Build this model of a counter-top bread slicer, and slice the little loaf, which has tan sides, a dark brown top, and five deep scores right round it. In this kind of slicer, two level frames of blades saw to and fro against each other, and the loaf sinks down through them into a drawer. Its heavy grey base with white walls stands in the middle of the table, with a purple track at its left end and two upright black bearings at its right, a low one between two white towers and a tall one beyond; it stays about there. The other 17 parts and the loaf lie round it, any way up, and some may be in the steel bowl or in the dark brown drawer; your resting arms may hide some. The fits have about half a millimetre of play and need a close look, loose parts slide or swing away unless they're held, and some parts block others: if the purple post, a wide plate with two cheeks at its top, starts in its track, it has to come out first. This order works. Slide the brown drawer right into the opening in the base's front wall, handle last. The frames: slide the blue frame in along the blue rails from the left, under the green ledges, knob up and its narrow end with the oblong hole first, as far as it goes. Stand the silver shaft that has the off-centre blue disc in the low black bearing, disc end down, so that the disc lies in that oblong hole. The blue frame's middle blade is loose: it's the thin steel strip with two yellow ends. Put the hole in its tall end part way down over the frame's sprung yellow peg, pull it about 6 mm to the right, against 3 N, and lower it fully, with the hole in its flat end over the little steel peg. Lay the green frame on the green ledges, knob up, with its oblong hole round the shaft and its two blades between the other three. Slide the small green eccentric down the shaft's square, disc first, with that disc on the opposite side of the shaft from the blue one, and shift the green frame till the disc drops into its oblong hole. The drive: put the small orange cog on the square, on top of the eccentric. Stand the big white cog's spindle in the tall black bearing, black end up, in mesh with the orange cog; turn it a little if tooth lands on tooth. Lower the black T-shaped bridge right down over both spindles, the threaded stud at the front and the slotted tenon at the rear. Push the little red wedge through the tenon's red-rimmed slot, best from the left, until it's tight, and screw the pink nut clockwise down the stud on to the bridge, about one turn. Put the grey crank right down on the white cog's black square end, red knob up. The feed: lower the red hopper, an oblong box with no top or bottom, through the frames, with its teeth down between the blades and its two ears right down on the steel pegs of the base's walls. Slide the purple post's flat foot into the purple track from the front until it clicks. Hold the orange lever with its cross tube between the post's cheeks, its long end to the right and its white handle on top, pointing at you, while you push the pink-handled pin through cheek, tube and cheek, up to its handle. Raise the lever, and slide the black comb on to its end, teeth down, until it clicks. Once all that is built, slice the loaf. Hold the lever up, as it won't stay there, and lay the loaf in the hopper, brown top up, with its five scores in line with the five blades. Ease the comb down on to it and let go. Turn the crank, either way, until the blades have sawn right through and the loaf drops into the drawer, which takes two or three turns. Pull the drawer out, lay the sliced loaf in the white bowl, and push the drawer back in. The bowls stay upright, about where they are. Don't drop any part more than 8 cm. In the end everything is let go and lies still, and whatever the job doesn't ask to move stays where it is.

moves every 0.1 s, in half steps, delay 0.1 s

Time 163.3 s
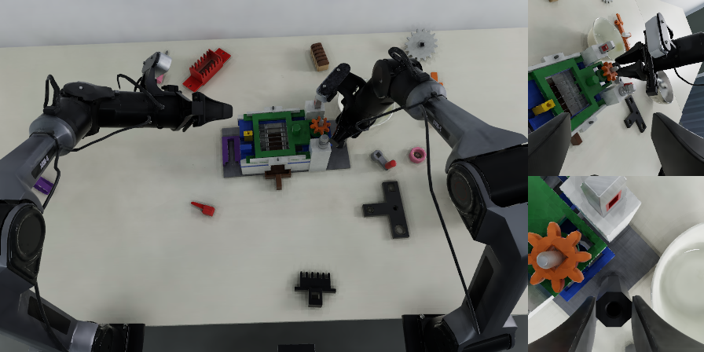C567 R542689363481596518565499576026 L483656351584548525554426460060

R500512498500498500475
R500510498500498500475
R496510491498502500490
R491512484
R487512477496506501490
R482514471494506501490
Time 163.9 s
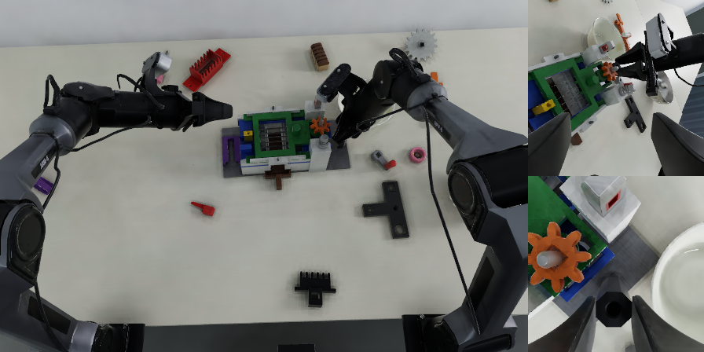C567 R542689363480596519566498576026 L483656351584548525554426460060

R479514465492508500490
R475514458490510500490
R470514450488512499490
R465514445485514501490
R461514442485516503490
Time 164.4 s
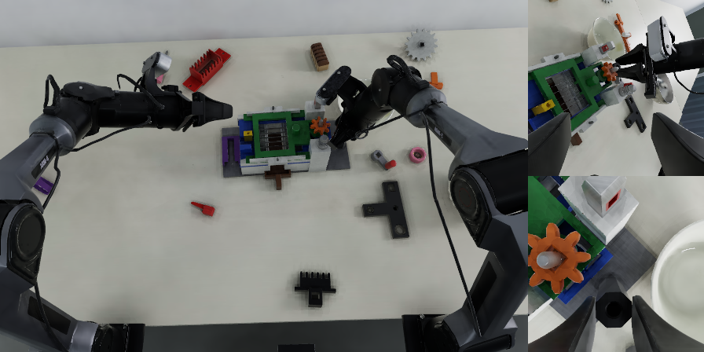C567 R542689362482595524568495573026 L483656351584548525554426460060

R458514440483518502490
R461514444483514502490
R459514444483512504490
R459514446485512505490
R459514446485512505490
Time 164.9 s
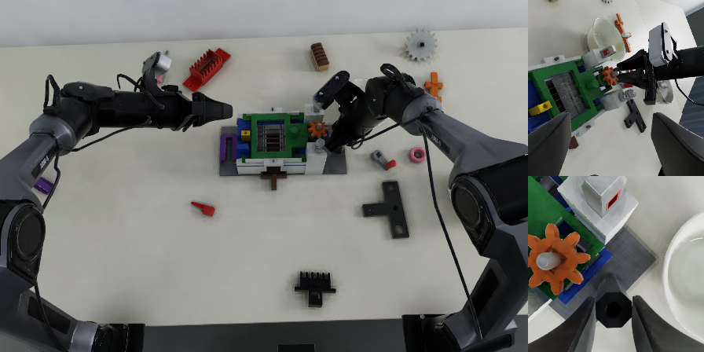C567 R541689359484595525572494569027 L483656351584548525554426460060

R455514443485514505490
R455512443485512505490
R453514443485512505490
R456514447485510505490
R459514452485506505490
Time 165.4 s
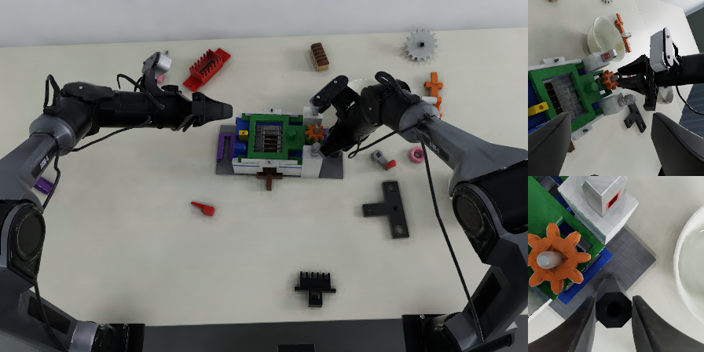C567 R540689357486595526576494564027 L483656351584548525554426460060

R463514455485504505490
R462512457485504505490
R462512457485504505490
R464514457485504505490
R462512457485504505490
R462512457485504505490
R464512457485504505490
R462512457485504505490
R462512457485504505490
R462512457485504505490
R462512457485504505490
R464512457485504505490
R464514457485504505490
R500500500500500500490
hold
R497502493
R497502493
R488500489
R481500484
R474498480
R467498474
R463496471
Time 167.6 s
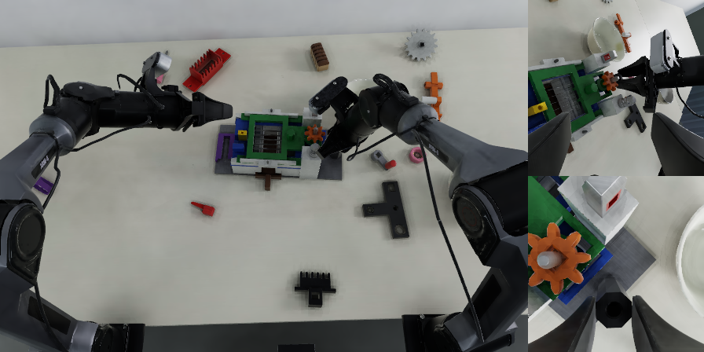C567 R539689356486595527577493564027 L483656351584548525554426460060

R458496468
R456496468
R452494467495498503490
R448494466495498503490
R447492464495496505490
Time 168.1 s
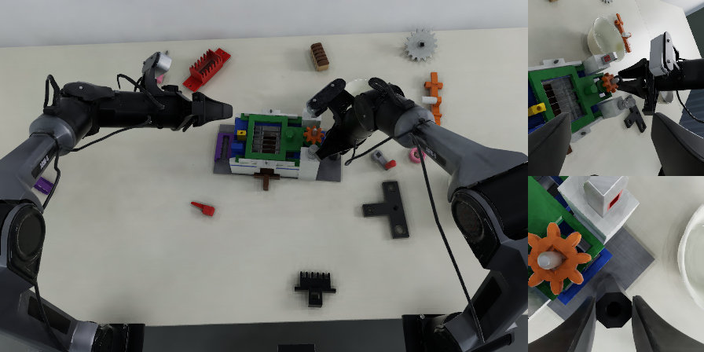C567 R539689355488595527578492562027 L483656351584548525554426460060

R448492466495496505490
R450494468495494505490
R451492471497494505490
R453492471497494505490
R453494471497492505490
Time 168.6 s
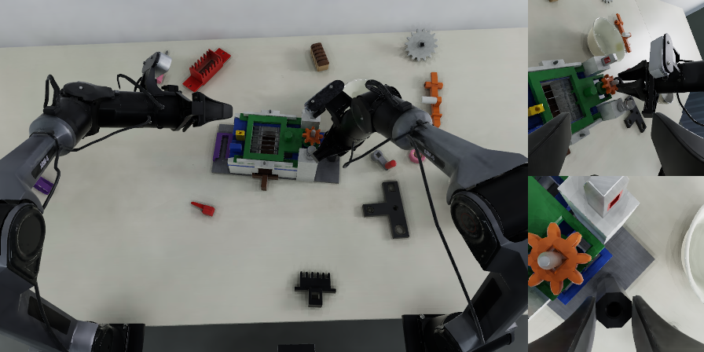C567 R538689354489596527579492561027 L483656351584548525554426460060

R453494473497492505490
R453492473497492505490
R453492473497492505490
R453494473495492505490
R453492473495492505490
R453492473497492505490
R453494473497492505490
R453494473497492505490
R453492473495492505490
R453492473497492505490
R453492473497492505490
R500500500500500500490
hold
R495498497
R495498497
R500500500500500500517
R503498503500500500517
R503498503500500500514
R502494502
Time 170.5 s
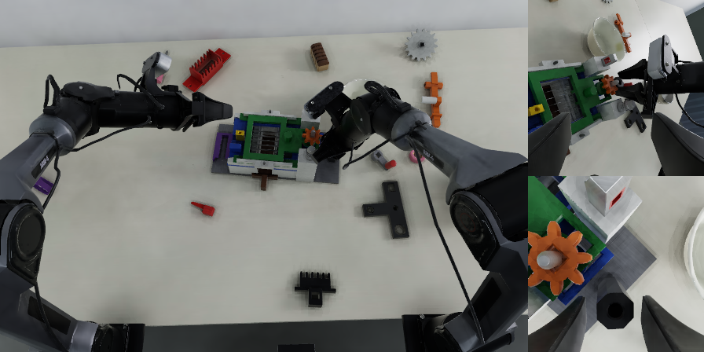C567 R538690354489596527579492561041 L483656351584548525554426460060

R503476505
R507462506
R507432506
R507406506
R505420505
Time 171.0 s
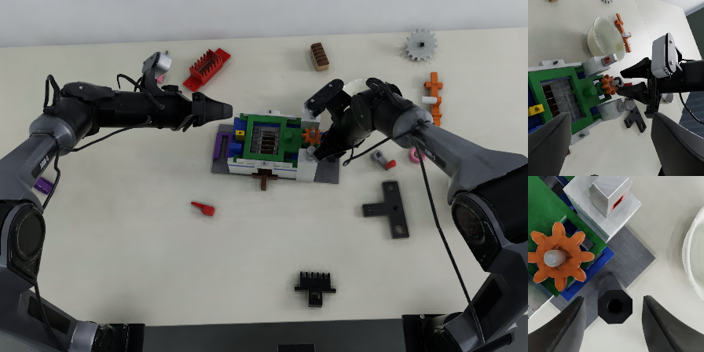C567 R538686354489596526578492562042 L483656351584548525554426460060

R505446503
R508470502
R508478502
R507478504
R507478504
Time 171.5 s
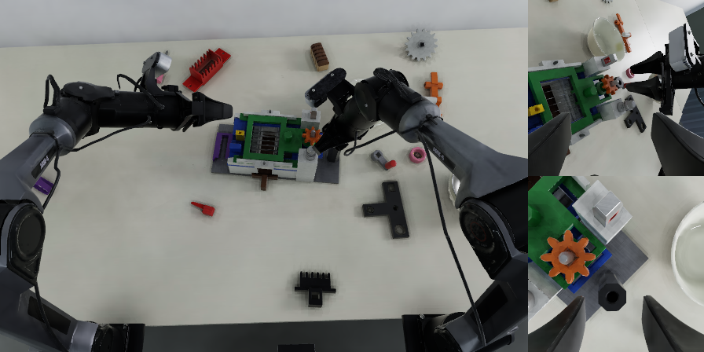C567 R538680354489596526578492562042 L483656351584548525554426460060

R505480503
R503488503
R502494502
hold
hold
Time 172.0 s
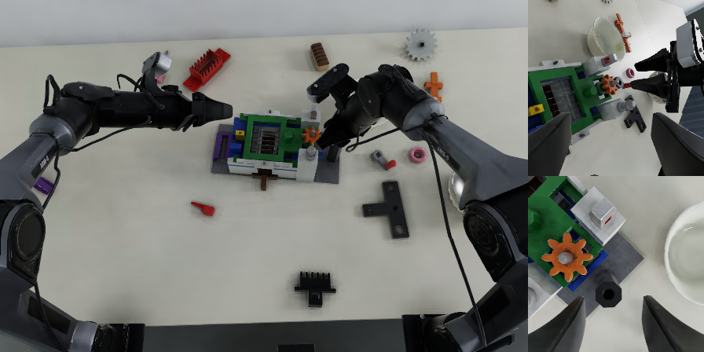C567 R538677355488596527579492561042 L483656351584548525554426460060

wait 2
R538506541510508500500
R574512584518518500500
R599518618526526502494
R607522630531526501494
R606522632533524499489
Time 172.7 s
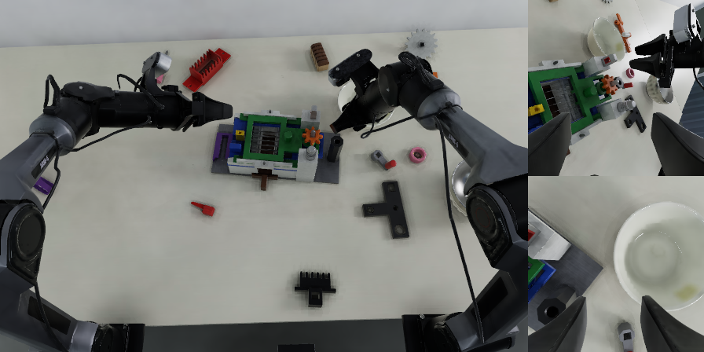C567 R550679367491593536585488551038 L483656351584548525554426460060

R606520632535524499492
R606520632537524500495
R607518630536524502500
R607518628538524502500
R607516628540524503500
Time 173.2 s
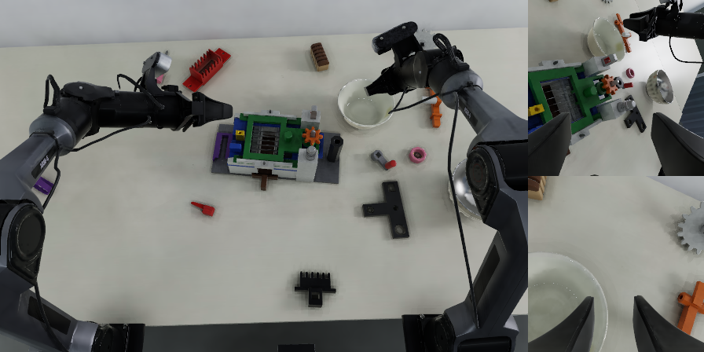C567 R573683393499582557593480531029 L483656351584548525554426460060

R607516628542524503500
R607514626542522503500
R571510585530514503500
R535504545518508502500
R504500517508502502500
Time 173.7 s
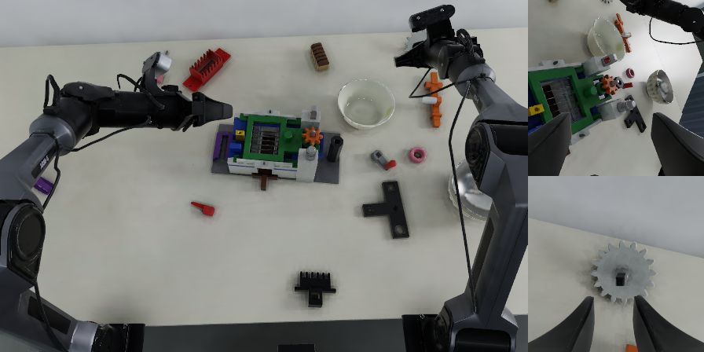C567 R593687414508567574596476511029 L483656351584548525554426460060

R496496509
R492498508
R490502506
R492502507
R495500503
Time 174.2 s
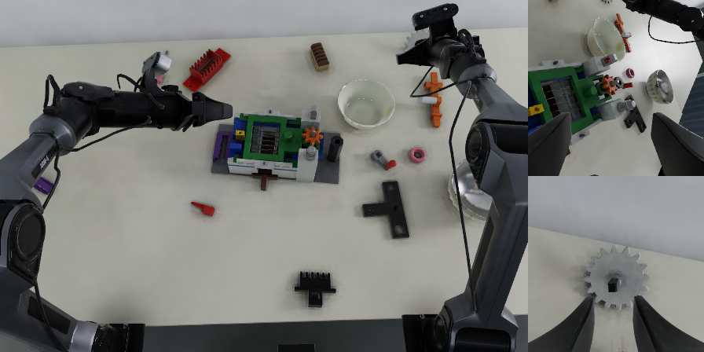C567 R594687416509565575597477509029 L483656351584548525554426460060

R496500501
hold
hold
hold
hold
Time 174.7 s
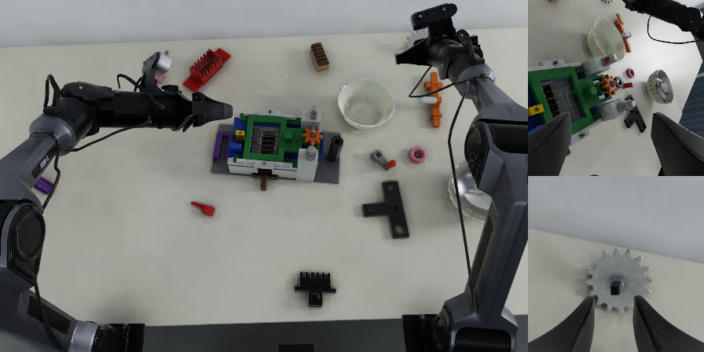C567 R594687416508565576597477509029 L483656351584548525554426460060

hold
R500512508499500487500
R501514513499500485500
R500524520499502475500
R500522520499502477500
R505522524500504484500
R510520521498504491500
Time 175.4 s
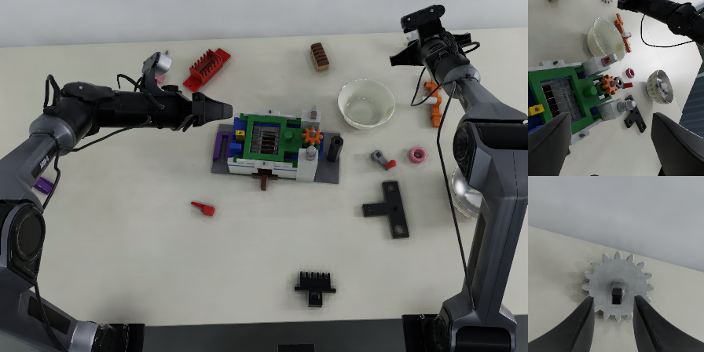C567 R593690420515563576593466510029 L483656351584548525554426460060

R513518517
R516516512
R514516509
R515512505
R515512505
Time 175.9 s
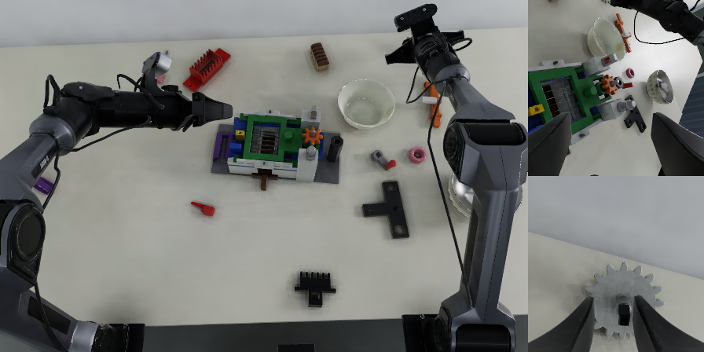C567 R592693424516562576593464510029 L483656351584548525554426460060

R517514506
R517514506
R518510502
R517506498
R517504496
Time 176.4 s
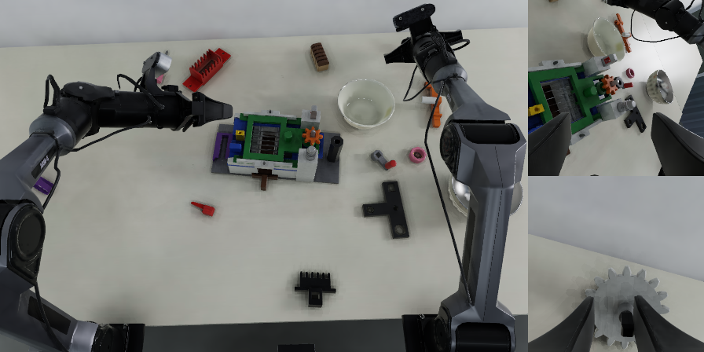C567 R592695425516563576593464510029 L483656351584548525554426460060

R515504495
R515504495
R513504497
R509502498
hold
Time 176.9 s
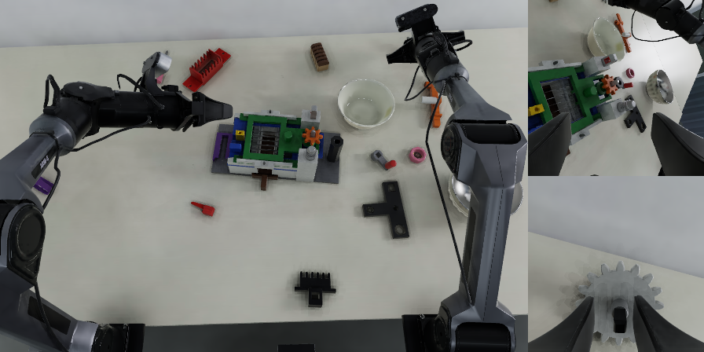C567 R594695425518563575593464509029 L483656351584548525554426460060

hold
hold
hold
R500500500500498498472
R500500500500498498472
R498500500500500500486
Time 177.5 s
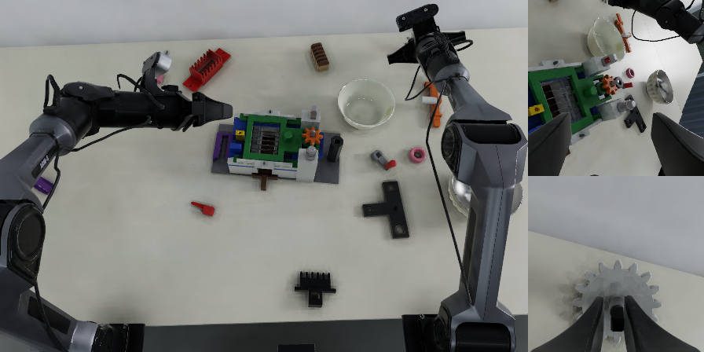C567 R595695425518564575593464509012 L483656351584548525554426460060

R498500500500500500492
R498500500500500500492
R498500500500498500492
R498492500
R498484500
R498464500
R500446498
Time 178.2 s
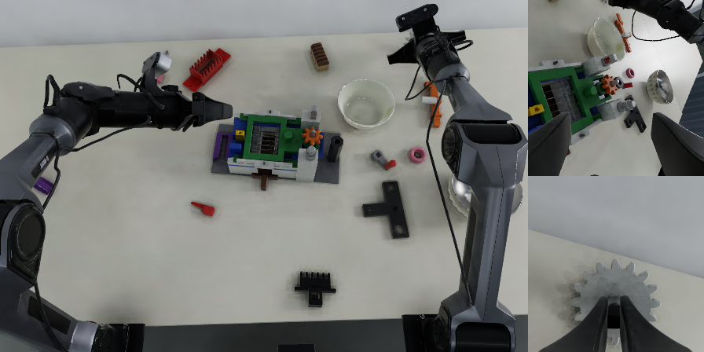C567 R594695425517564575592463510009 L483656351584548525554426460060

R500450500
R501458504
R501470504
R501478504
R501478504
